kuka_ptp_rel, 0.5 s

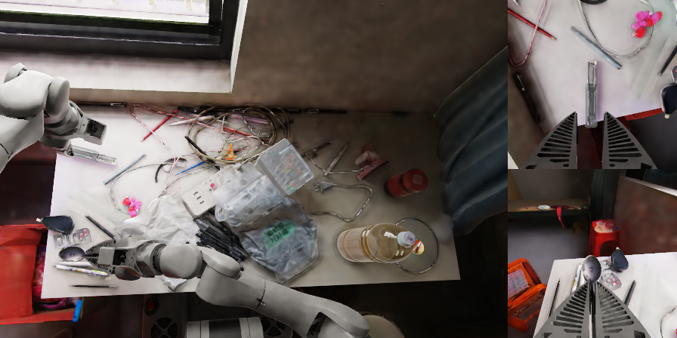R joints -30 -7 -64 -98 4 -46 26, 317 341 60, 8 78 -62, 100 -10 0, 6. L joints -47 38 135 -60 -18 3 -60, 600 395 97, 4 17 -98, -97 25 1, 45. Camera 300 69 1020, 24 -15 -96, -4 -99 15

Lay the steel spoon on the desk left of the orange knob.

R: PTP_REL {A1 -4.87, A2 -7.88, A3 7.01, A4 -7.74, A5 4.16, A6 4.06, A7 1.42}
R: GRIP(0.0)
L: GRIP(45.9)
